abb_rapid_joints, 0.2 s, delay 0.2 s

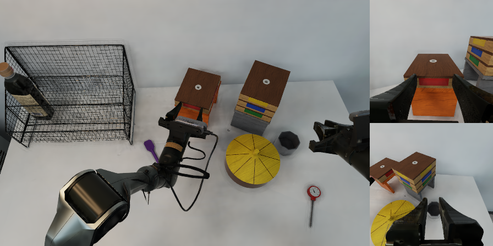R joints -28 59 -40 56 35 -71, 313 -337 248, 84 10 -53, 12 -99 0, 21. L joints -44 123 -61 -25 -60 10, 450 -23 139, 93 -37 -5, -37 -93 -1, 59. Camera 25 15 792, 50 -3 -87, -5 -100 0
T_ROB_R: MoveAbsJ [-28.4,58.5,-39.7,56.4,34.9,-70.9], vmax, fine, tool0;
T_ROB_R: g_MoveTo 20.8;
T_ROB_L: MoveAbsJ [-44.3,123.0,-60.5,-24.8,-60.1,10.1], vmax, fine, tool0;
T_ROB_L: g_MoveTo 59.3;

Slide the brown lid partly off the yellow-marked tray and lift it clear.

T_ROB_L: MoveAbsJ [-43.9,110.1,-53.4,-19.4,-45.7,-10.5], vmax, fine, tool0;
T_ROB_L: g_MoveTo 72.6;
